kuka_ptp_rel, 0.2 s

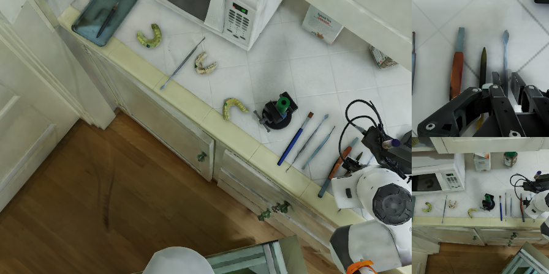R joints -122 55 37 -121 -108 169 -128, 194 -515 22, 28 -28 -92, -74 -67 -2, 19. Camera 109 -94 1107, 23 -5 -97, -23 -97 0

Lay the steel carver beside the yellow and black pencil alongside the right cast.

PTP_REL {A1 0.06, A2 0.42, A3 -0.02, A4 0.31, A5 -0.55, A6 -0.14, A7 0.39}
GRIP(18.6)
